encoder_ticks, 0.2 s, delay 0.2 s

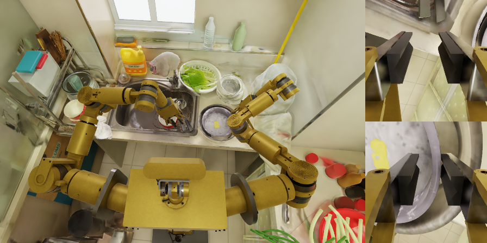R joints -30 105 151 -102 -54 134 -63, 436 -293 285, -7 38 -92, 15 -91 -39, 22. L joints -18 90 -8 -80 -99 87 -117, 368 15 370, 9 -26 -96, 33 -90 28, 28. Camera -154 -27 1359, 47 2 -88, 3 -100 -1
1708,3239,3764,882,1434,3576,1329,22,1845,3070,1963,1136,919,3038,712,28

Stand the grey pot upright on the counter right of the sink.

1788,3185,3732,918,1371,3635,1301,23,1845,3070,1963,1136,919,3038,711,29
